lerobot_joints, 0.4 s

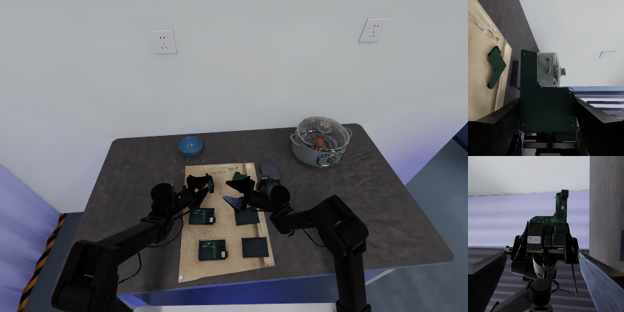R joints 28 119 56 76 -44 101, 391 33 171, 31 94 15, -4 17 -98, 85. L joints -13 93 46 39 33 -78, 424 100 175, 66 -74 -16, 5 -17 98, 61. Camera -43 28 837, 67 -3 -74, -6 -100 -1
{"right_j1.pos": 28.2, "right_j2.pos": 118.6, "right_j3.pos": 55.8, "right_j4.pos": 76.0, "right_j5.pos": -44.0, "right_j6.pos": 101.1, "right_grip.pos": 93, "left_j1.pos": -13.1, "left_j2.pos": 92.7, "left_j3.pos": 46.0, "left_j4.pos": 38.7, "left_j5.pos": 33.0, "left_j6.pos": -77.8, "left_grip.pos": 67}

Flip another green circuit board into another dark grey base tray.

{"right_j1.pos": 30.2, "right_j2.pos": 120.5, "right_j3.pos": 59.8, "right_j4.pos": 73.6, "right_j5.pos": -42.0, "right_j6.pos": 100.6, "right_grip.pos": 94, "left_j1.pos": -13.1, "left_j2.pos": 92.2, "left_j3.pos": 45.9, "left_j4.pos": 38.9, "left_j5.pos": 33.0, "left_j6.pos": -77.6, "left_grip.pos": 22}
